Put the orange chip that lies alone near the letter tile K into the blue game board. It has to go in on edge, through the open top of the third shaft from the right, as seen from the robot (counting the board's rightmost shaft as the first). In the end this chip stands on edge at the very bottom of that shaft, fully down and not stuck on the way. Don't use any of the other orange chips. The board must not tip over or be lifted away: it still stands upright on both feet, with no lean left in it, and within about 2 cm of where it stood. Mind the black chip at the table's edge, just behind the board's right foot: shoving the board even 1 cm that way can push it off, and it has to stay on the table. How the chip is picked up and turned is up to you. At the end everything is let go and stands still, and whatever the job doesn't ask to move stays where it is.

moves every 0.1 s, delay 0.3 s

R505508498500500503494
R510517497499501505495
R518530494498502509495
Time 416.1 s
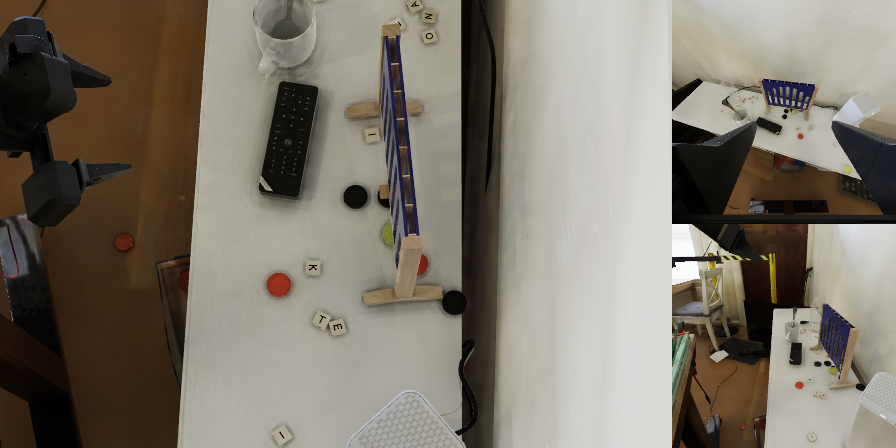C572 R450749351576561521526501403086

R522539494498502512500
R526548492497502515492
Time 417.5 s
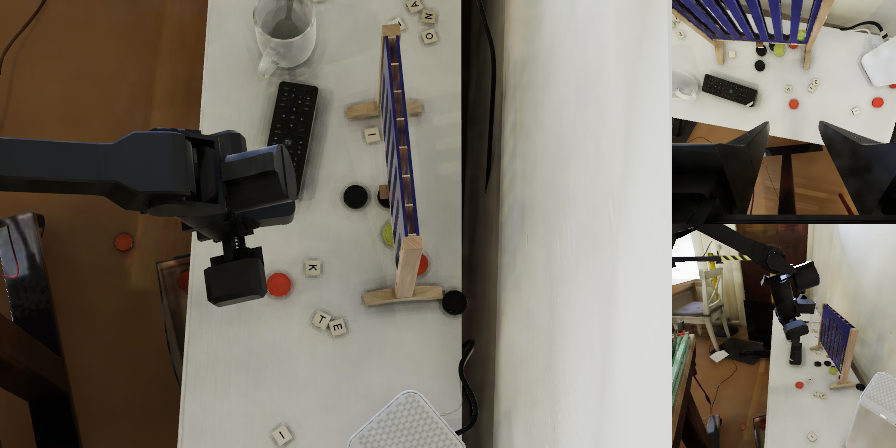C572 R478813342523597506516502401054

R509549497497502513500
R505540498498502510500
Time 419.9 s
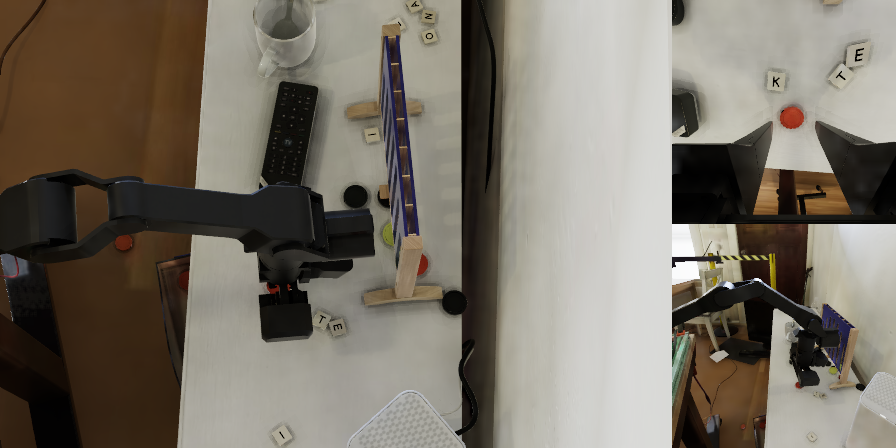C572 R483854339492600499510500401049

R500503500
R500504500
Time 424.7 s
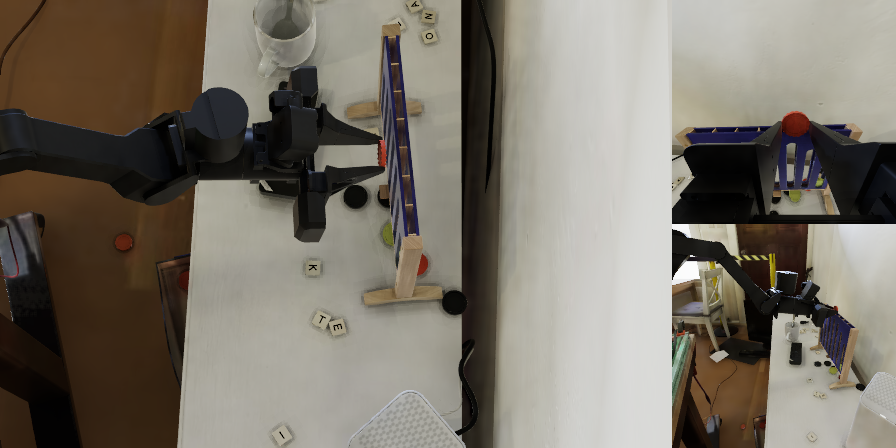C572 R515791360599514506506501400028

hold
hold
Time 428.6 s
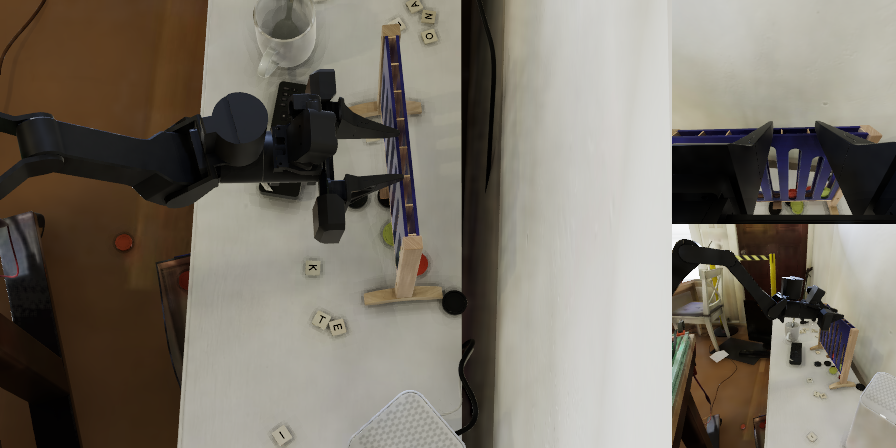C572 R519793360599514507507501400048

R474494498500500508500
R478495498500501506500
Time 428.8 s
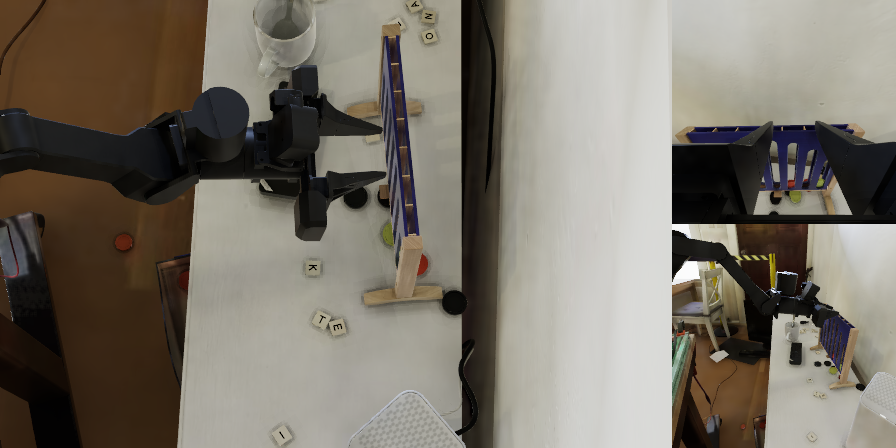C572 R512790360598517507507501400048

R485497499500500504500
R490498499
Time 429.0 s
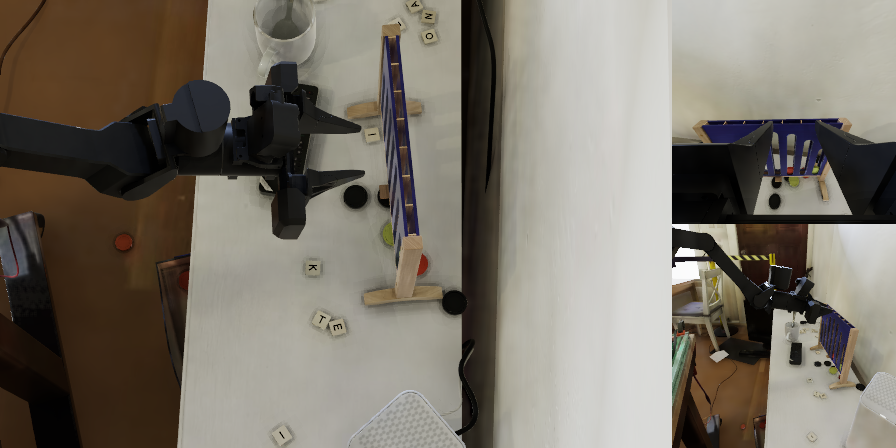C572 R506788359597523507507500400048

R495500499
R498501499
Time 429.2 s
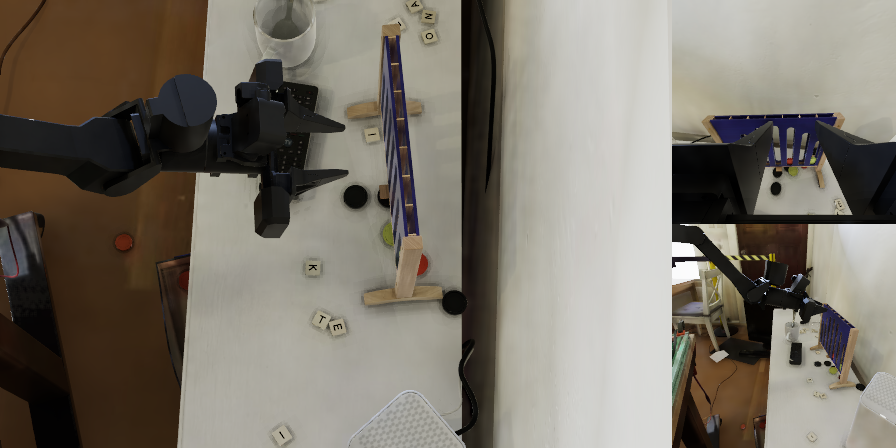C572 R503787359597525506506501400048

hold
hold
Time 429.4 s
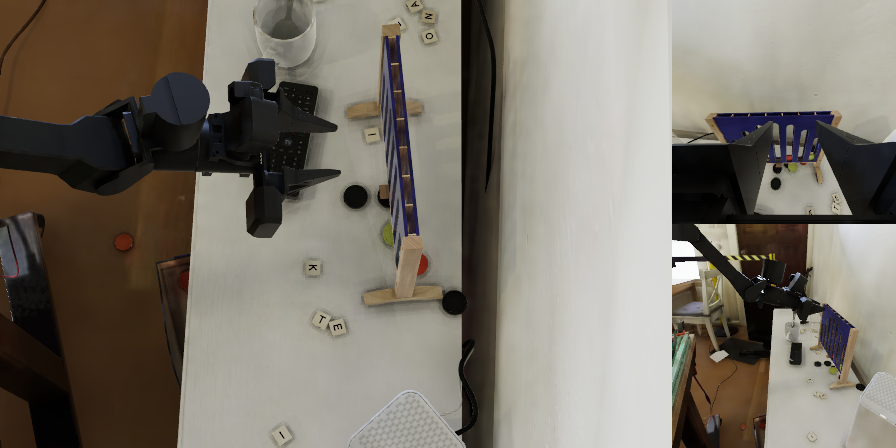C572 R502787359596526506506500400048

hold
hold
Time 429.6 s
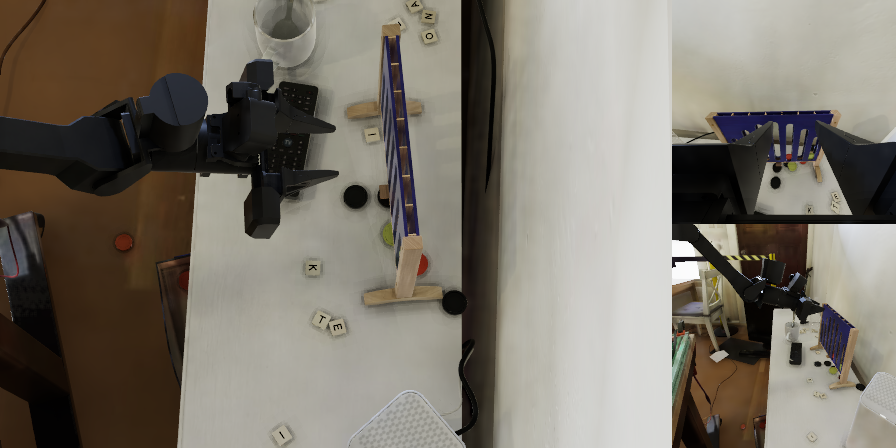C572 R502787359596526506506500400048

hold
hold
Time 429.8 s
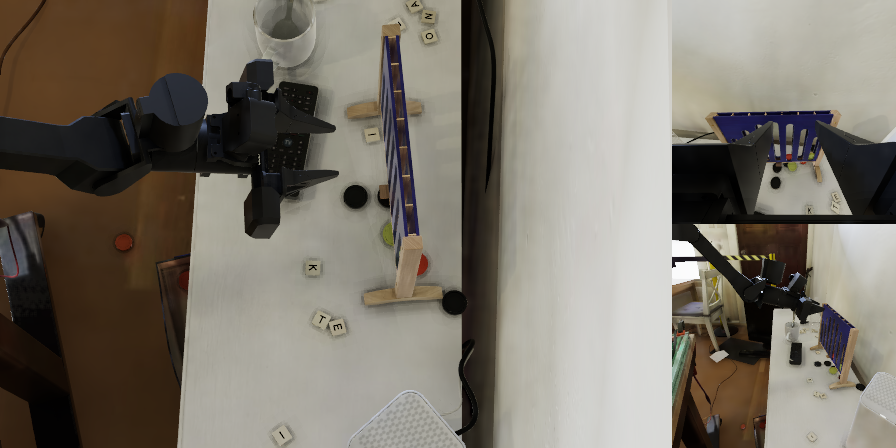C572 R502787359596526506506500400048

hold
hold
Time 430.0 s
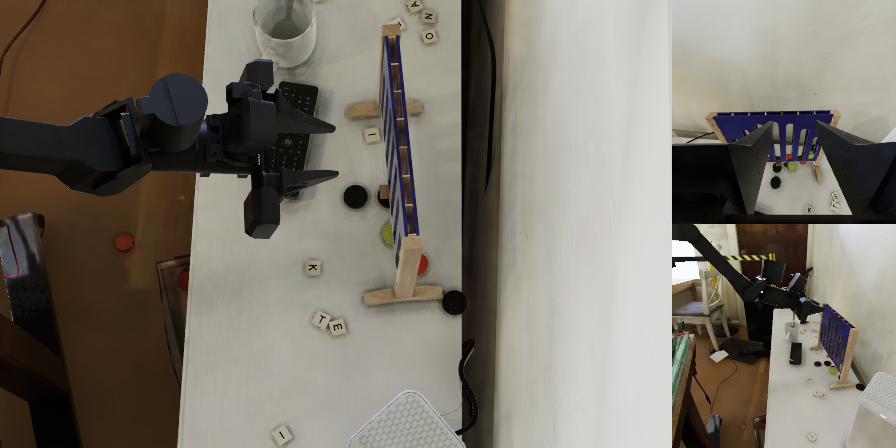C572 R502787359596526506506501400048

hold
hold
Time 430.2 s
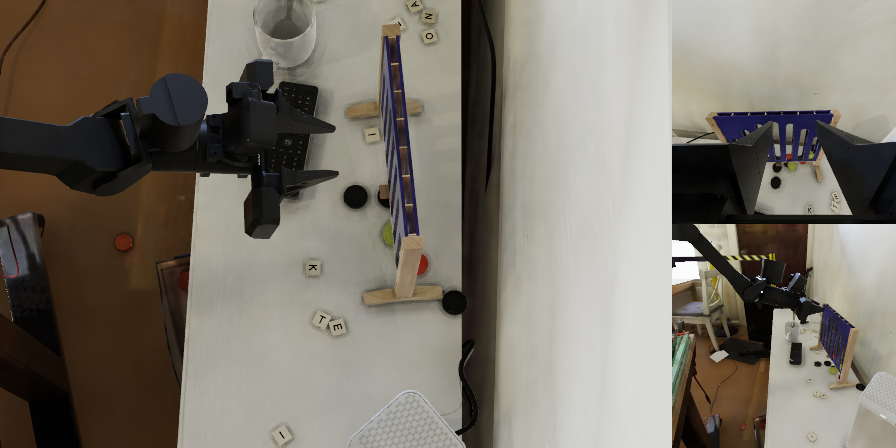C572 R502787359596526506506501400048

hold
hold
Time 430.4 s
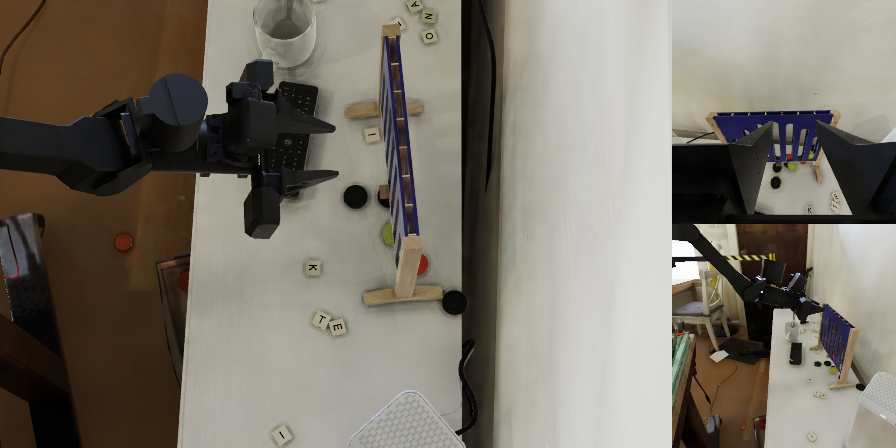C572 R502787359596526506506501400048

hold
hold
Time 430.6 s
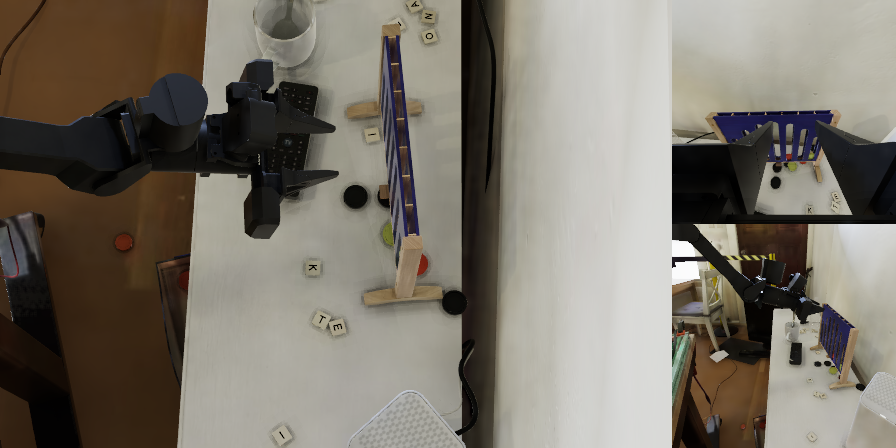C572 R502787359596526506506501400048

done
